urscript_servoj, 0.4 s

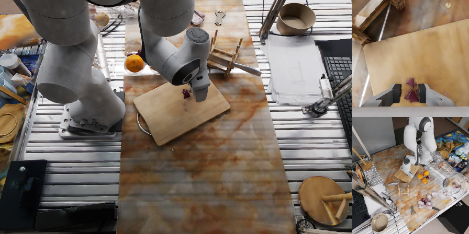R joints -6 17 12 -159 -38 174 72, 98 -336 48, 0 1 -100, -95 -30 0, 26. Camera -375 -280 827, 40 1 -92, 0 -100 -1
servoj([-0.0966, 0.2993, 0.2156, -2.7811, -0.6694, 3.0437, 1.2594])
rq_move(171)

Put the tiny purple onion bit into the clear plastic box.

servoj([0.0625, 0.3843, 0.0422, -2.7392, -0.7864, 3.1164, 1.3700])
rq_move(163)
